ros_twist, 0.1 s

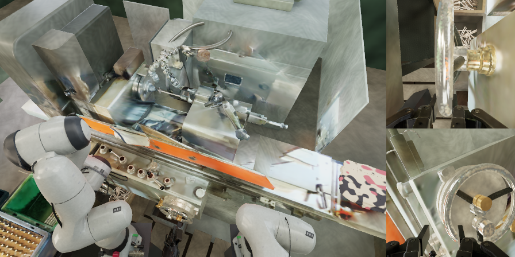R 69 54 -17, 95 -14 -29, -20 45 -87, 44. L 288 500 -30, 2 4 -100, 94 -33 1, 23. Camera -146 -50 1169, 57 2 -82, 2 -100 -2

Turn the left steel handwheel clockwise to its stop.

right_twist: {linear: {x: 0.000, y: 0.000, z: 0.000}, angular: {x: 0.00, y: 0.00, z: 0.00}}
right_gripper: {position: 0.044}
left_twist: {linear: {x: -0.005, y: -0.012, z: -0.015}, angular: {x: 0.07, y: -0.03, z: 0.01}}
left_gripper: {position: 0.013}
